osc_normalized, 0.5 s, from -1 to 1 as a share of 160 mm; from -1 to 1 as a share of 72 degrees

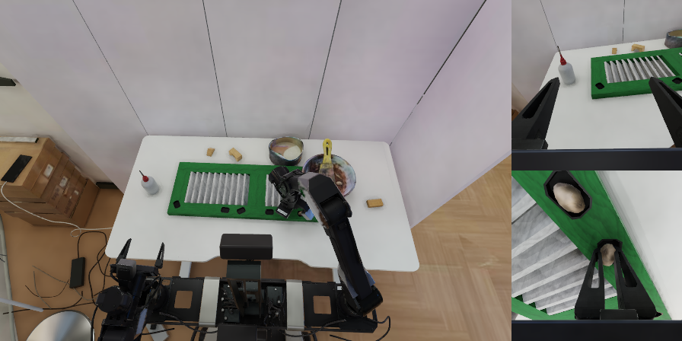R 327 -125 37, 0 0 -100, -85 53 0, 14. L 120 322 235, 100 -5 -5, -6 -99 -10, 98. Camera -117 -37 1054, 53 3 -85, 3 -100 -2

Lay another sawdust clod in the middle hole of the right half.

[0.001, 0.000, 0.002, -0.003, 0.001, 0.000, 0.43, 0.000, 0.000, 0.000, 0.000, 0.000, 0.000, -1.00]
